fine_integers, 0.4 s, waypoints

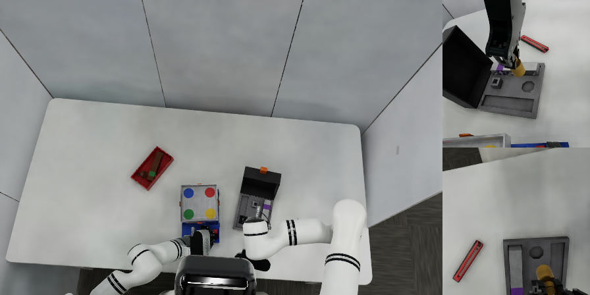R 296 -113 104, 30 -5 -95, 16 99 0, 15. L 247 6 52, 34 -53 -77, -93 -7 -36, 2. Camera 53 -22 1323, 37 2 -93, 6 -100 0
29635,-11327,10388,2256,28202,-307,1486,24685,600,5222,19674,-20457,9917,181

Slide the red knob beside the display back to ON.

31326,-8346,13276,168,28304,-47,0,22086,2893,7153,19610,-20451,9739,152
